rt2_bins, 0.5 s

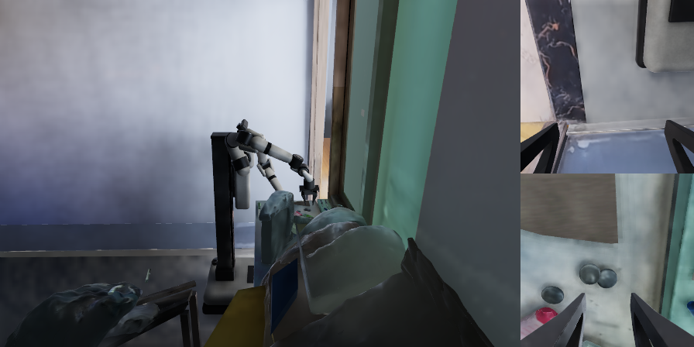R 406 -399 45, 5 0 -100, 100 -7 5, 36. L 348 175 -421, -1 -1 -100, -100 1 1, 89. Base. Camera 157 -2054 815, -1 94 -34, 100 1 0

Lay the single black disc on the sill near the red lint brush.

0 104 122 128 128 133 121 153 128 128 128 128 128 128 2 128 128 128
